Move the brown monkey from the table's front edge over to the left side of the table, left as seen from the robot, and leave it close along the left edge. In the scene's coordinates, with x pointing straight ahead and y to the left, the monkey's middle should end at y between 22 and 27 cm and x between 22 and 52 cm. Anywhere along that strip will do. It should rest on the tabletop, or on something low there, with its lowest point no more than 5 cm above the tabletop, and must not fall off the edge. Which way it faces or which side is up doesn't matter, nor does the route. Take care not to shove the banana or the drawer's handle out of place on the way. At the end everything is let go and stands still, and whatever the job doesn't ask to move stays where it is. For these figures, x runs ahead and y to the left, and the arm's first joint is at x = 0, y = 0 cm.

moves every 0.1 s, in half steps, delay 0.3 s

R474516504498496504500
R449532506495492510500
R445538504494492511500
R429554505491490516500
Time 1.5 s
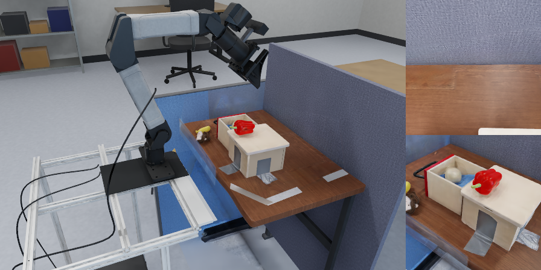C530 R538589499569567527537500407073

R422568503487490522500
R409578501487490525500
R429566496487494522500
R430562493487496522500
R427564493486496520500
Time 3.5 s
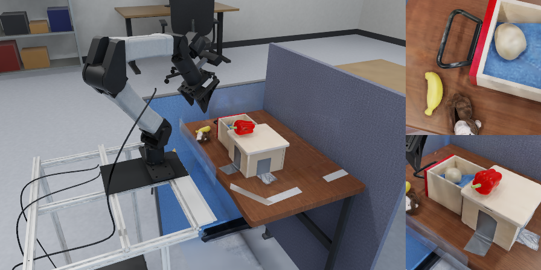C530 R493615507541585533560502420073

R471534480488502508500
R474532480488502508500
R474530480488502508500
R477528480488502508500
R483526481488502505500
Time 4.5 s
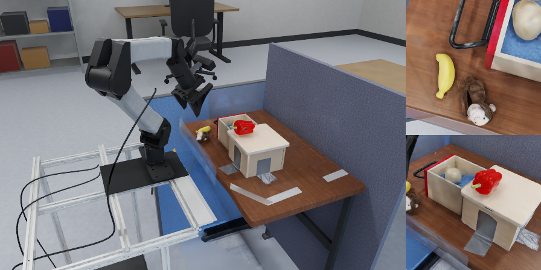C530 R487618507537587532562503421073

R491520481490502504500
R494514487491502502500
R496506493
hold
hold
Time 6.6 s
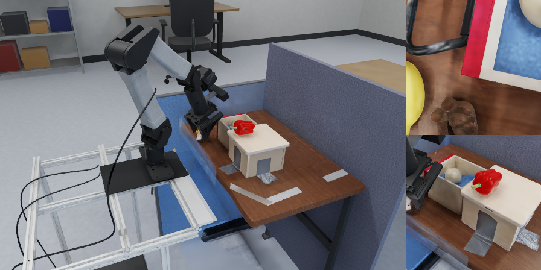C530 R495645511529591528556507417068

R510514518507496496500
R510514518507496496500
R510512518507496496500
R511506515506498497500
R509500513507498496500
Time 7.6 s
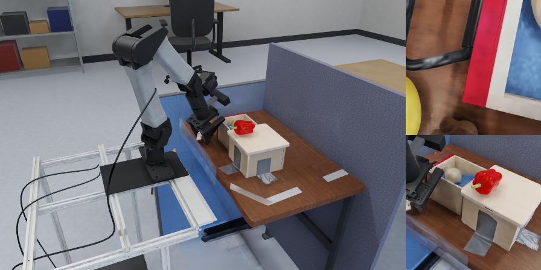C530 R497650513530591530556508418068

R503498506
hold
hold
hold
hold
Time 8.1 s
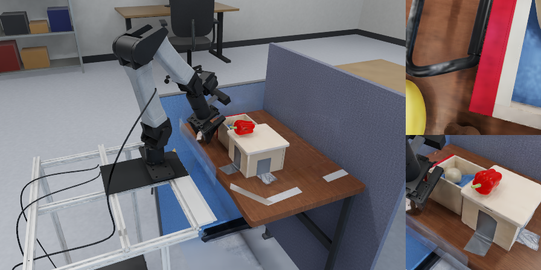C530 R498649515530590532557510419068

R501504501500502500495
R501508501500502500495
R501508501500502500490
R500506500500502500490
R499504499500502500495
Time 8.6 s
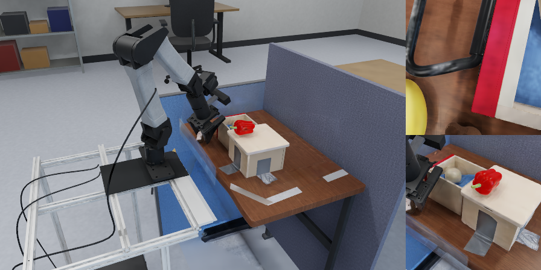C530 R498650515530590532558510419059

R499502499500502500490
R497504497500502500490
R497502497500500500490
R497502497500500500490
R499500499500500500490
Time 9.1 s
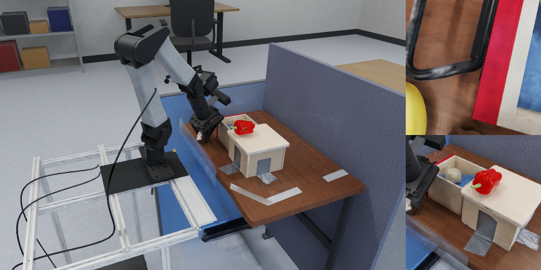C530 R498650515530589533558510419033

R500498500500500500490
R500498500500500500495
R501468501500500500495
R500440503500500500495
R500412530500502500505
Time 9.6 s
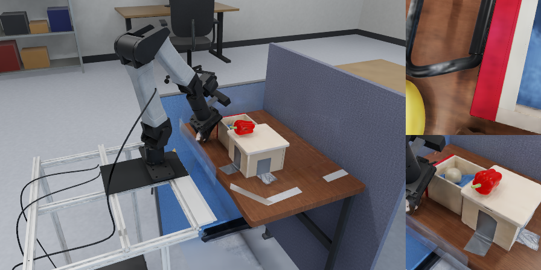C530 R498651515530590533558510419029

R502396560
R494426580
R489462577494504503500
R485496562488508505500
R487508560490510504500
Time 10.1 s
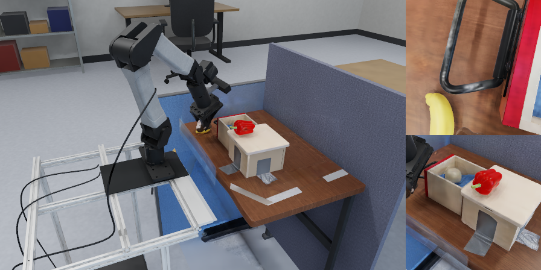C530 R498636524531587537559512421029

R496502573494510500500
R501498579499508499500
R505514568500508497500
R504528550502508496500
R506538537502506496500
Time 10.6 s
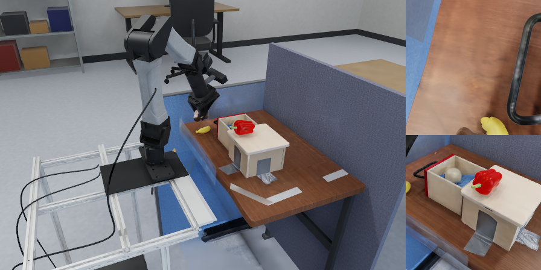C530 R495638538528591532558510419029

R507534534502504496500
R508522530503504495500
R507518523503502495500
R507514520506502495500
R508518515504502496500
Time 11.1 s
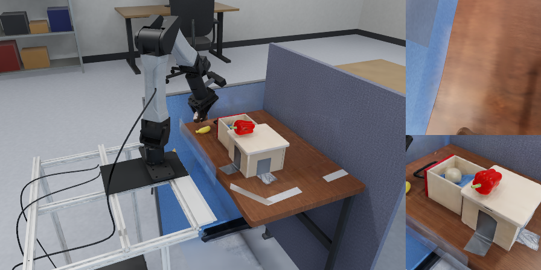C530 R495645544529591529556509418029

R505522509
R503524506
R504524504
R504522504
R503516503
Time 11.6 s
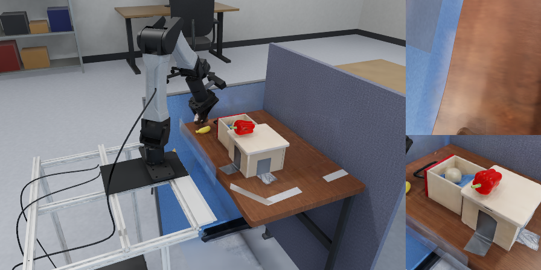C530 R495648546530590531556510418029

R503510503
R501506504
R503506503
R503506503
R501506501
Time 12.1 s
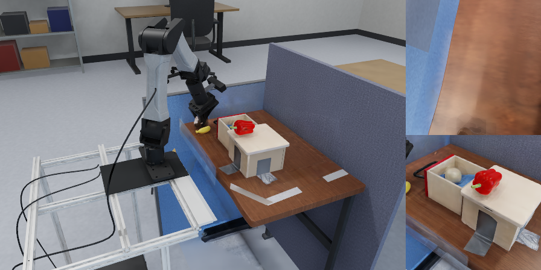C530 R495650546530590532556510418029

hold
hold
hold
hold
hold
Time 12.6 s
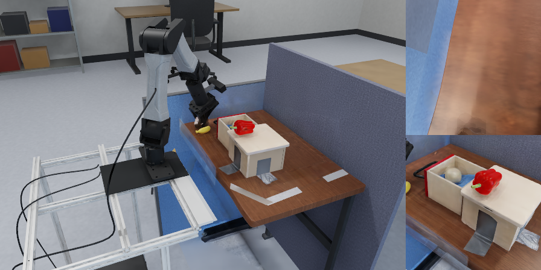C530 R496650546531590531556510417028

R500498500500500500519
R500498500500500500519
R500498500500500500513
hold
hold
hold
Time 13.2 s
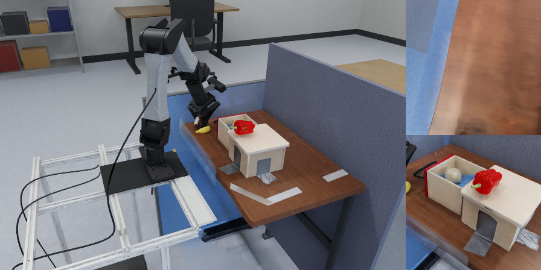C530 R496650546531590531556509417047

hold
R495464494
R491428487
R479394476
R470368473
R457370461
R445388442
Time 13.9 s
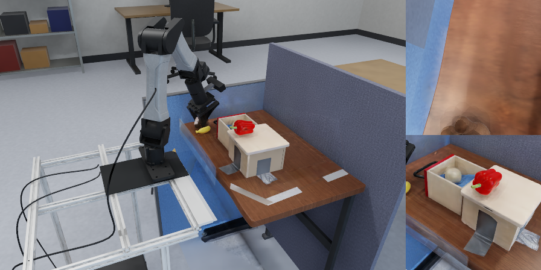C530 R494645544530591530556509417047

R458434447491502502500
R475468458490502504500
R492492473491504502500
R498496483494502503500
R500492492
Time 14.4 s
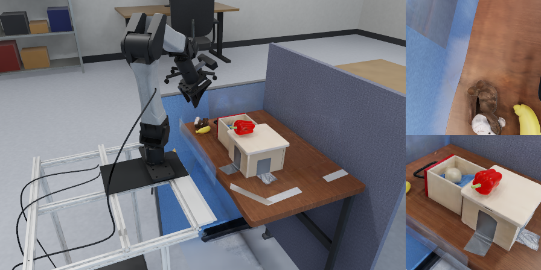C530 R487625540531589534557511418047

R500492494
R503490497
R503490500
R503490503
R501492504
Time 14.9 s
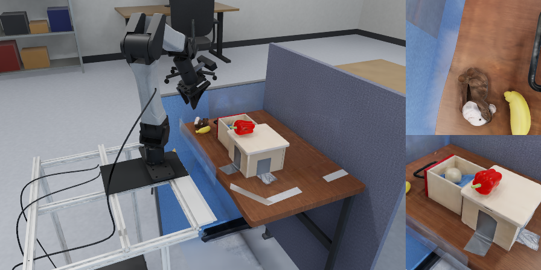C530 R486626537530590530556508418047

R501494504
hold
hold
hold
hold
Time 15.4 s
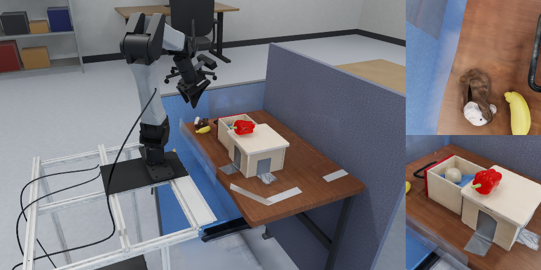C530 R486625538531590531556509418047

hold
hold
hold
hold
hold
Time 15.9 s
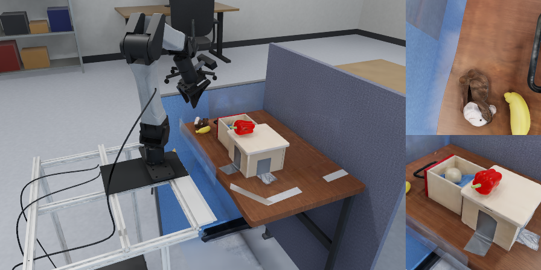C530 R486625538531590531556509418047

hold
hold
hold
hold
hold
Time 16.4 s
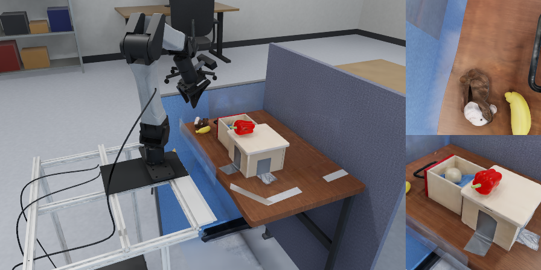C530 R486625538531590531556509418047

done
